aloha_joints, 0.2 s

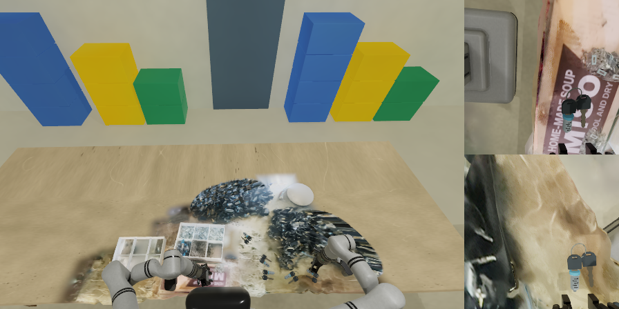R joints 19 44 -118 -85 -82 -72 -50, 273 -436 66, 4 6 -100, -84 55 -1, 25. L joints -46 -89 117 122 112 91 4, 237 55 84, 6 -34 -94, 100 9 4, 26. Camera -42 -28 1208, 68 -3 -73, -3 -100 1
[-0.811, -1.546, 2.041, 2.134, 1.956, 1.589, 0.063, 0.42, 0.332, 0.762, -2.068, -1.482, -1.435, -1.251, -0.876, 0.40]

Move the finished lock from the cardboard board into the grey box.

[-0.811, -1.546, 2.041, 2.134, 1.956, 1.589, 0.063, 0.40, 0.328, 0.762, -2.069, -1.477, -1.435, -1.250, -0.880, 0.40]
